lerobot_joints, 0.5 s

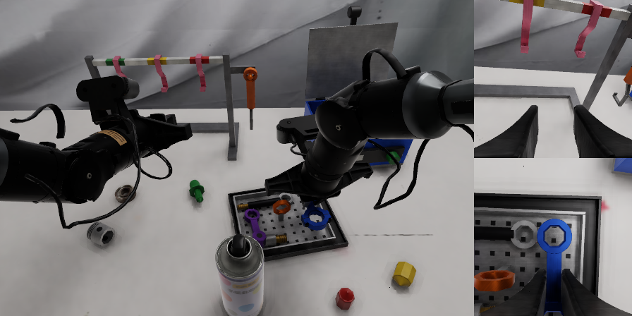R joints 30 109 -71 -10 41 26, 368 -113 57, 26 5 -97, 19 -98 0, 11. L joints -25 104 -47 -16 -31 -1, 452 138 166, 91 -23 -34, -17 -97 19, 29. Camera 16 -12 480, 73 4 -68, 1 -100 -5
{"right_j1.pos": 29.8, "right_j2.pos": 109.1, "right_j3.pos": -71.0, "right_j4.pos": -10.5, "right_j5.pos": 41.3, "right_j6.pos": 26.3, "right_grip.pos": 11, "left_j1.pos": -24.6, "left_j2.pos": 103.7, "left_j3.pos": -47.3, "left_j4.pos": -16.0, "left_j5.pos": -30.7, "left_j6.pos": -1.2, "left_grip.pos": 29}

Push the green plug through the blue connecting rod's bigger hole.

{"right_j1.pos": 29.9, "right_j2.pos": 109.1, "right_j3.pos": -71.0, "right_j4.pos": -10.5, "right_j5.pos": 41.3, "right_j6.pos": 26.3, "right_grip.pos": 0, "left_j1.pos": -27.5, "left_j2.pos": 94.8, "left_j3.pos": -47.6, "left_j4.pos": -0.7, "left_j5.pos": -1.9, "left_j6.pos": -25.8, "left_grip.pos": 34}
